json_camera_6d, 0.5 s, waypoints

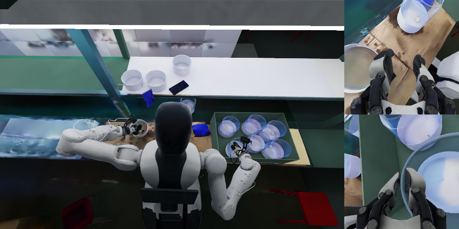R 482 234 1183, -13 -42 90, 89 36 29, 7. L -247 121 1195, 76 -3 65, 56 53 -64, 33. Camera 1356, -1 -49 -87
{"right": {"position": [0.482, 0.234, 1.183], "rotation": [0.446, -0.833, -0.328, 0.886, 0.359, 0.294], "gripper": 0.007}, "left": {"position": [-0.247, 0.121, 1.195], "rotation": [0.317, -0.850, -0.420, 0.563, 0.525, -0.638], "gripper": 0.033}}

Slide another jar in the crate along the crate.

{"right": {"position": [0.514, 0.240, 1.177], "rotation": [0.460, -0.822, -0.335, 0.877, 0.363, 0.314], "gripper": 0.000}, "left": {"position": [-0.247, 0.121, 1.195], "rotation": [0.317, -0.850, -0.420, 0.563, 0.525, -0.638], "gripper": 0.034}}
